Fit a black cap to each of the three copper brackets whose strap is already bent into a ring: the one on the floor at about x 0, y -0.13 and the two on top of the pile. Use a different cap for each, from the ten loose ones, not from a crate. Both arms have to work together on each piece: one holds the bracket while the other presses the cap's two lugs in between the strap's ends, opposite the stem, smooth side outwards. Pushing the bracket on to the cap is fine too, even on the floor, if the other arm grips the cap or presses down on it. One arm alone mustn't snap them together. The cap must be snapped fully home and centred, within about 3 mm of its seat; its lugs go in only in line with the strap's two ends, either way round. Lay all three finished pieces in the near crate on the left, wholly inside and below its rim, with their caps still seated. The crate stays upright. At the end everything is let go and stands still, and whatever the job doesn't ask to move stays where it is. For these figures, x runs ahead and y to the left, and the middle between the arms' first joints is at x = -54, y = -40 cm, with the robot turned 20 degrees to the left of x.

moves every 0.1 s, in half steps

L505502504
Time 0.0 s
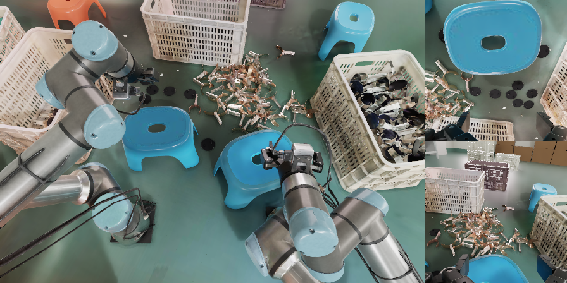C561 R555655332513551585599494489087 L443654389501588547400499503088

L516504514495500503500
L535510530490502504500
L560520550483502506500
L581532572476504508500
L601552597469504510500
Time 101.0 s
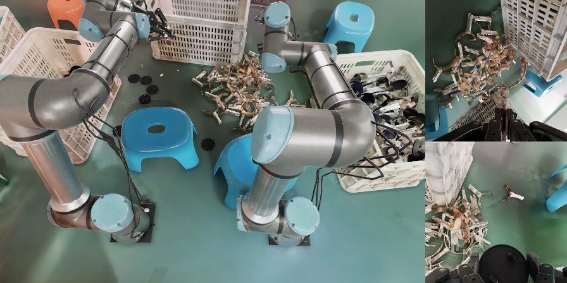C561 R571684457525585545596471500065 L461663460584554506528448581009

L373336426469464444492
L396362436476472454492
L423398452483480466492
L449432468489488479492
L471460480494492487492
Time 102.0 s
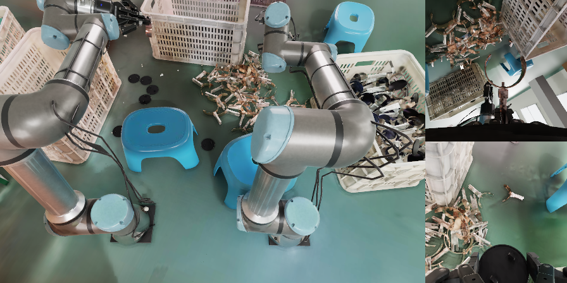C561 R571684457525585545596471500065 L445642451593533514502456590009

hold
hold
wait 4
R487500506502498499490
R453496523509492499490
R398492545518482498490
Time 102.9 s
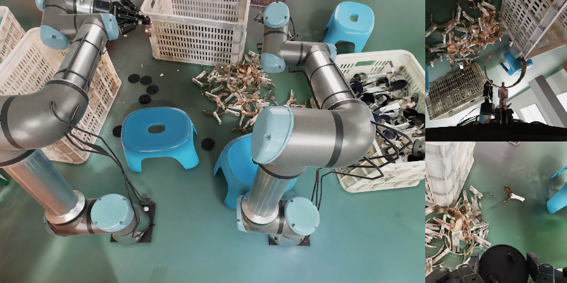C561 R569684458525585547596471501065 L445642450593533514502456590009

R331488566531472500490
R262480576540460501490
R297482561534466502490
R252478552541460505490
R210472535546456506490
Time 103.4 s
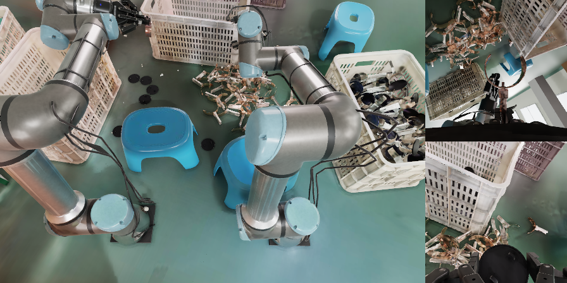C561 R543682467516576563595470511065 L445642450593533514502456590009

R261478522538464507490
R224472503543458508490
R296480495531470509490
R261474477537464510490
R241472457539460513490
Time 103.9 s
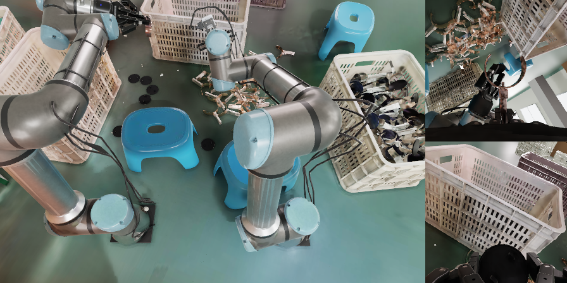C561 R505677469500561579593470523065 L445642450593533514502456590009

R290476459531468511490
R285476444532468513490
R311478439527470514490
R345482444524476511490
R389488459515482509490
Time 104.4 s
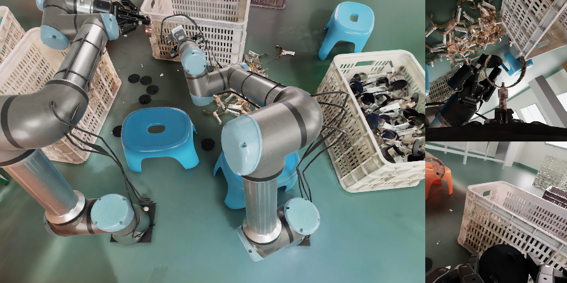C561 R471673461481546587589471535065 L445642450593533514502456590009

R432494474510490505490
R463500486504494502490
R481502493
R491502496
R494504499
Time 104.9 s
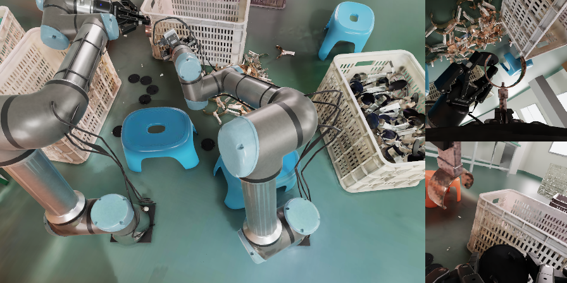C561 R465672459477543587588472537065 L445642450593533514502456590009

R497504499
hold
hold
hold
R471496506503492508490
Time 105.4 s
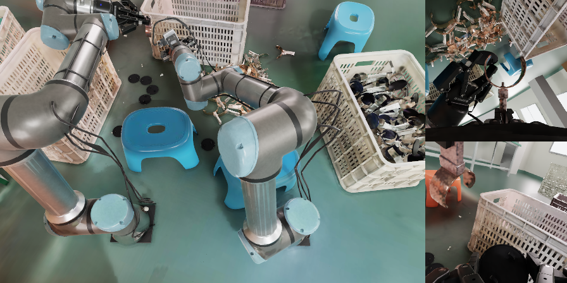C561 R464673459477543587588472537065 L445642450593533514502456590009

R406486512508472521490
R345476512514452534490
R333472508516448537490
R367478503512458530490
R412484499508472521490
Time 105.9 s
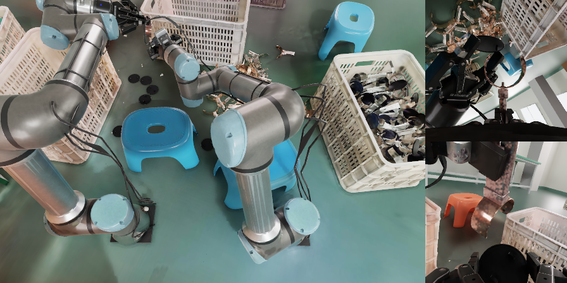C561 R447670460456534583583481552065 L445642450593533514502456590009

R453492496505484511490
R477496498503492505490
R490498499
R496498500
hold
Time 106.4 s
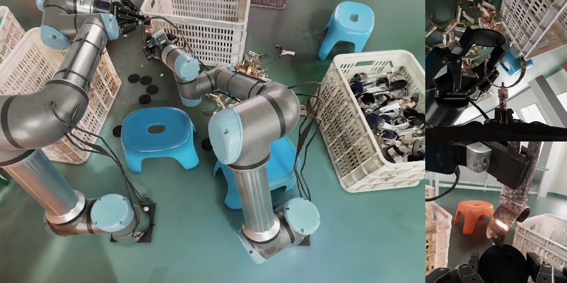C561 R441669460449530581580484557065 L445642450593533514502456590009

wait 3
R495494503499500503490
R488488507499500506490
R484480512
R480476517
R479472520
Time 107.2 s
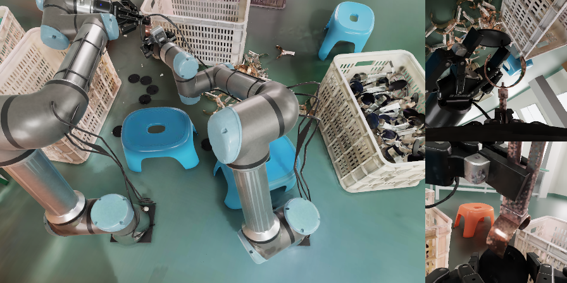C561 R440667461448529581581485557065 L445642450593533514502456590009

R479470523
R487472525
R494474525
R498482520
R501490513
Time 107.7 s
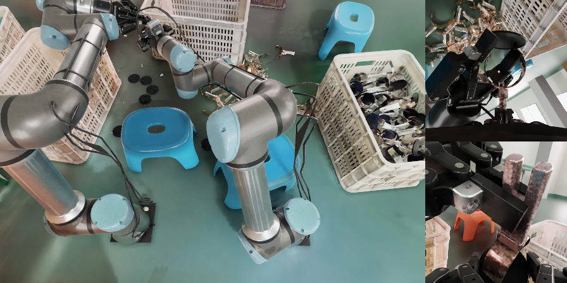C561 R438663465448529580581485557065 L445642450593533514502456590009

R501494509
R501498506
hold
hold
hold
